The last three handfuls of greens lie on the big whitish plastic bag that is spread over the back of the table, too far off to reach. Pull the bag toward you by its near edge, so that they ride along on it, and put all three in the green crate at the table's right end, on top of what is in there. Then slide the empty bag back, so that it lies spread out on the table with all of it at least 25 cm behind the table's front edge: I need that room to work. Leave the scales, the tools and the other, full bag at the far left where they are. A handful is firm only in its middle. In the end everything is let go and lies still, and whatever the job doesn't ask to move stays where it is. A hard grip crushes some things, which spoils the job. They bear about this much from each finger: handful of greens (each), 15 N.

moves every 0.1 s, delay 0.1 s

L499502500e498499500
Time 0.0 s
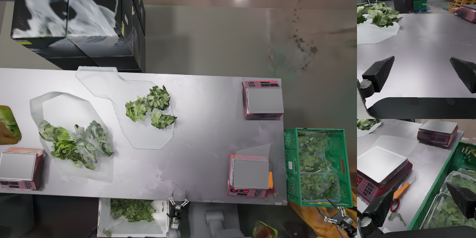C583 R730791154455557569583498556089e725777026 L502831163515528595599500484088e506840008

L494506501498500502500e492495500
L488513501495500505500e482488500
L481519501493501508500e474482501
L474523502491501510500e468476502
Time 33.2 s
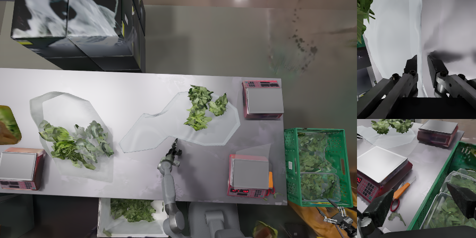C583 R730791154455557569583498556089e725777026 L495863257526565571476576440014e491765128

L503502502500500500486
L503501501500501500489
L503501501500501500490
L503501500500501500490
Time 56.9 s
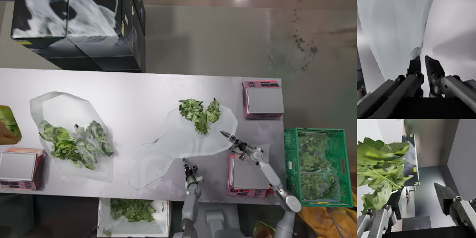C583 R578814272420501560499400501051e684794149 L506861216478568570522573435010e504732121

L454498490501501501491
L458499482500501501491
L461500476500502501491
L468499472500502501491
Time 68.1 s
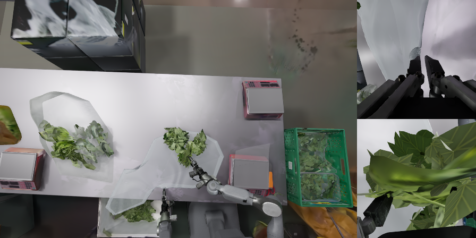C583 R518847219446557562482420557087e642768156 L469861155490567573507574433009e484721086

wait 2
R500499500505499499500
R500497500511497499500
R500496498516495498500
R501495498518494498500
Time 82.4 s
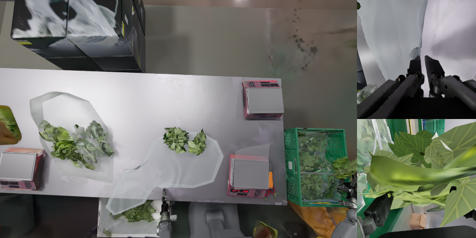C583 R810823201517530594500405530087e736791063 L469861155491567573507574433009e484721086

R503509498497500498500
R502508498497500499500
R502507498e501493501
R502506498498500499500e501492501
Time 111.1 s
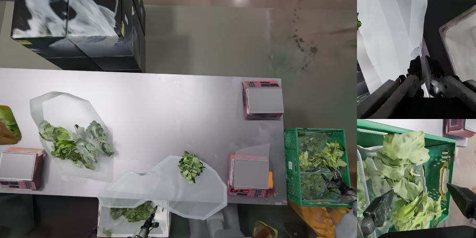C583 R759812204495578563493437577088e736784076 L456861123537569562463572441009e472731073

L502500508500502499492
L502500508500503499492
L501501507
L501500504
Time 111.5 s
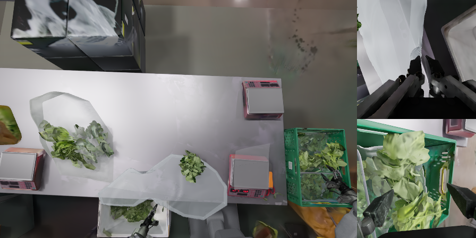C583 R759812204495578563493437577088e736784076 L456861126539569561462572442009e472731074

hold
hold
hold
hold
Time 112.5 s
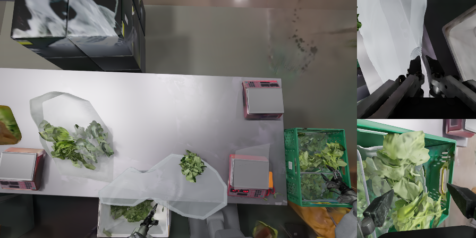C583 R759812204495578563493437577088e736784076 L456861126539569561462572442009e472731074

hold
hold
hold
hold
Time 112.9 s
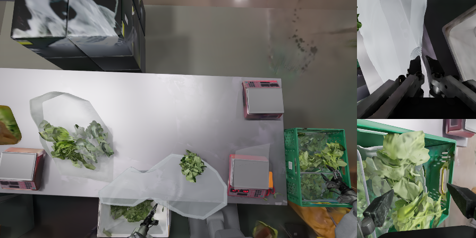C583 R759812204495578563493437577088e736784076 L456861126539569561462573443009e472731074

hold
hold
hold
hold
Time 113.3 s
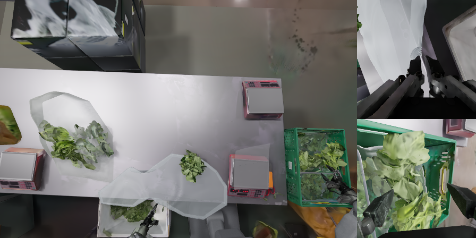C583 R759812204495578563493437577088e736784076 L456861126539569561462573443009e472731074

hold
R498498503501500501500e500500500
R489490510503499501500e500497502
R477481520506496502500e500492505
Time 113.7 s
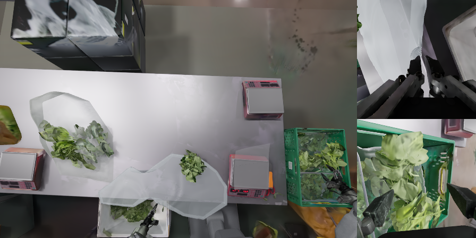C583 R758810206495576564494435576088e736782077 L456861126539569561462573443009e472731074

R462471531509494503500e500487509
R449462538510492504500e499482513
R434455543512490505500e498478517
R421449547513489507500e497476520
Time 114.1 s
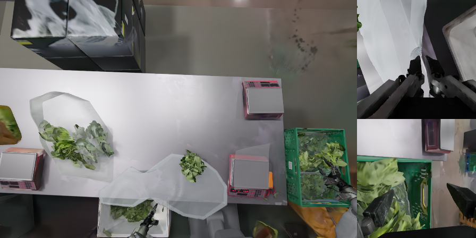C583 R738794221482564575491423564088e736777082 L456861126539569561462573443009e472731074

R407447546514488509500e495474524
R394446544514487511500e492473527
R383447539513486513500e490473531
R375449533511486516500e486473536
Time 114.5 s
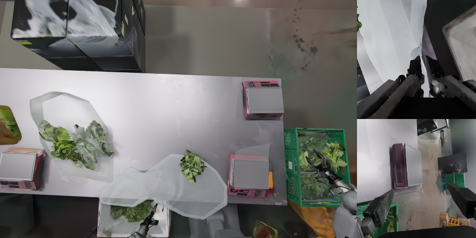C583 R697770239459542581498411545088e733766092 L456861126539569561462573443009e472731074

R368452526509486518500e483475539
R365460519507486520500e479477542
R365468512504487522500e476480544
R370479506500489523500e472483545
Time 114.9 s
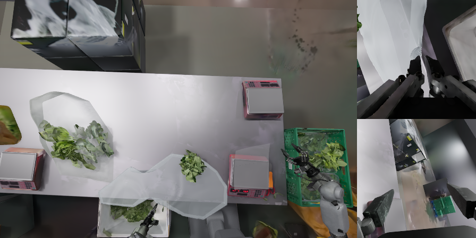C583 R644749248437515576520408535088e724757108 L456861126539569561462573443009e472731074

R374488501496491524500e468487547
R380501498492492524500e465491547
R387514494489494523500e462496547
R396528492485497522500e459501545
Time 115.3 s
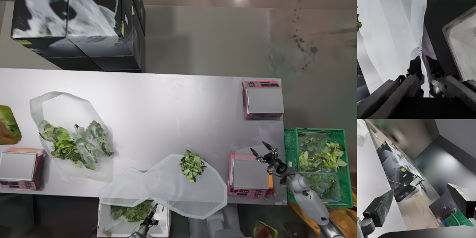C583 R598745248429496570548425545088e711753125 L456861126539569561462573443009e472731074

R403541488482499519500e457505543
R410554483479501516500e456509540
R417564478478502513500e455513537
R423573471477503509500e454516534
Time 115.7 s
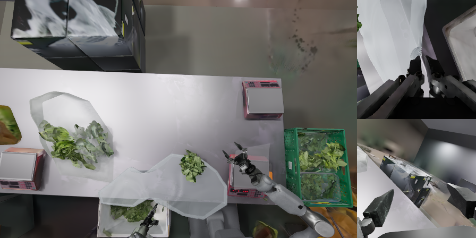C583 R564762244432498574566454559088e694756141 L456861126539569561462573443009e472731074

R431579465476503505500e455519530
R438580457477503503500e457520525
R447578452478503500500e458521521
R455577447479503497500e461521517
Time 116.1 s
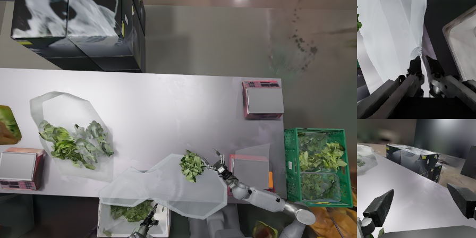C583 R541793229438520576573478565088e677763151 L456861126539569561462573443009e472731074

R462569446481502496500e464521514
R468563445484501495500e467520511
R476554449486501495500e471518508
R481545453488500495500e476515506
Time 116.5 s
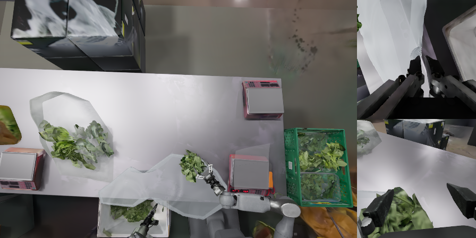C583 R530818209444541571575489566088e664770155 L456861126539569561462573443009e472731074

R487534461491499496500e481512504
R491524471494499497500e487509502
R495515483496500498500e492506501
R497507492e496503501
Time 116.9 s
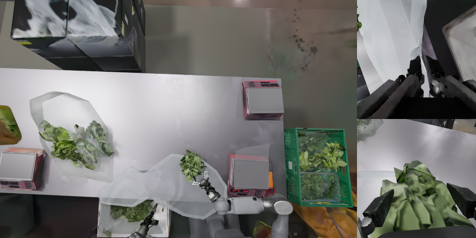C583 R526828197446551567574491567088e658773157 L456861126539569561462573443009e472731074

R499502497
hold
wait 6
R499502501501500499500
R498504501501499498500
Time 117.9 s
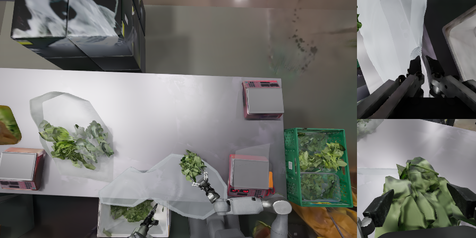C583 R526829196446551567574491567088e657774157 L456861126539569561462573443009e472731074

R497505502501499497500
R498504504
R498503503502500498500
R498505504502500497500e495507501
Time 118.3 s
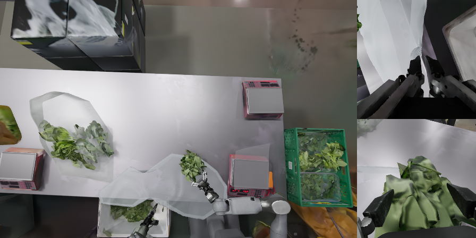C583 R525830197446551567573488567088e655774157 L456861126539569561462573443009e472731074

R497506503502500497500e494508501
R498504503
R498503503501500498500
R498504504502500497500
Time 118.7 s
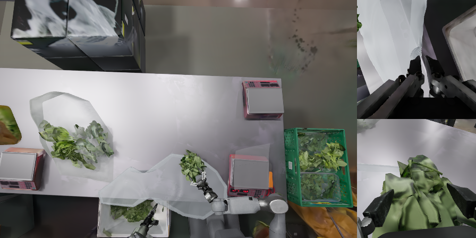C583 R524832197448552568572485567088e653776157 L456861126539569561462573443009e472731074

R497505504502499497500
R498504503e497508500
R499504504502500498500e497509500
R498505503502500498500
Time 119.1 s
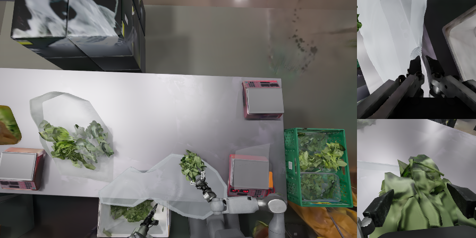C583 R523833198449552569571481568088e651777157 L456861126539569561462573443009e472731074

R497505503502500497500
R498505503
R498504503501500498500
R498505504502500497500
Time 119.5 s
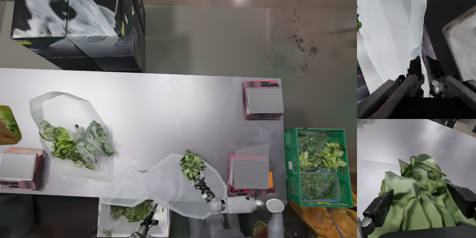C583 R521835198450552569570478567088e649778157 L456861126539569561462573443009e472731074

R498505504502500497500e495507500
R498504503e497507500
R498504503501500498500
R498504503502499497500
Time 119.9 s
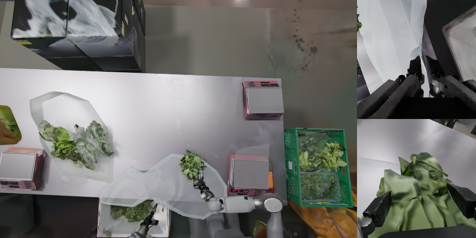C583 R520836199451552570569474567088e647779157 L456861126539569561462573443009e472731074

R498505503503499496500
R499504503502500497500
R499504503
R500505504501500499500
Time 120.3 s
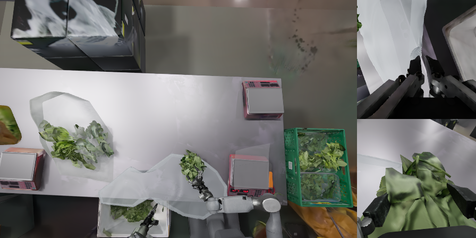C583 R519838199452552571568471567088e645779157 L456861126539569561462573443009e472731074

R499506503
R499505502
R499505502
R500506502
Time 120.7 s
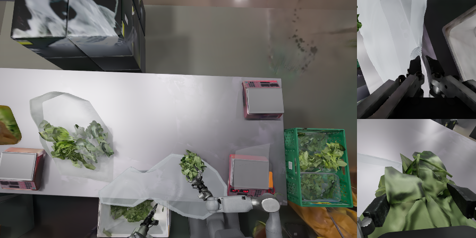C583 R519839200452551571568470567088e644780157 L456861126539569561462573443009e472731074

R500508501
R500507501
R500506502
R501506502
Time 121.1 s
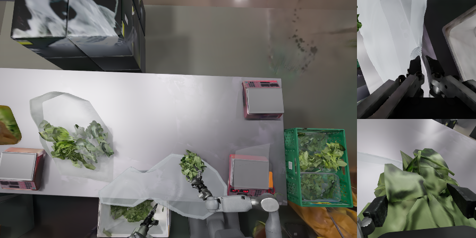C583 R519841200452551571568470567088e643781157 L456861126539569561462573443009e472731074

R501507501
R501507501
R501507501
R500507502
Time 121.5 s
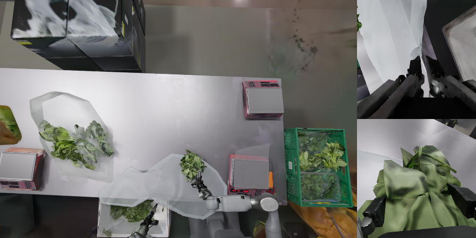C583 R519843200452551571568470567088e643782157 L456861126539569561462573443009e472731074

R500507501
R501506501
R501506501
R501506502
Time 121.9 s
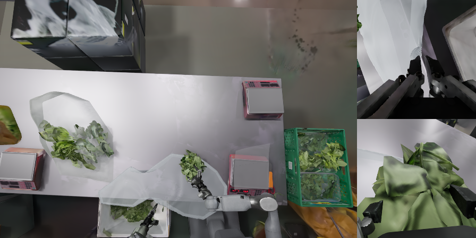C583 R519845200452551571568470567088e643783157 L456861126539569561462573443009e472731074

R501506502
R501507501
R501509501
R500500500500500500500
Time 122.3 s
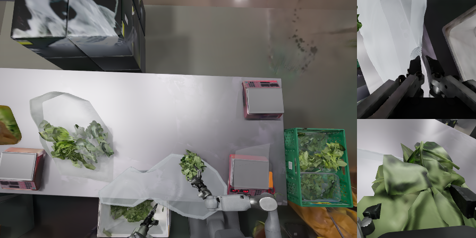C583 R518845200452550572568470567089e643783157 L456861126539569561462573443009e472731074

R500500500
hold
hold
hold
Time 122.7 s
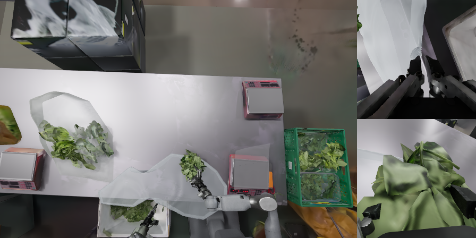C583 R518845200452551572568470567089e643783157 L456861126539569561462573443009e472731074

R503508500
R505515500
R509520501
R512524501
R513519502
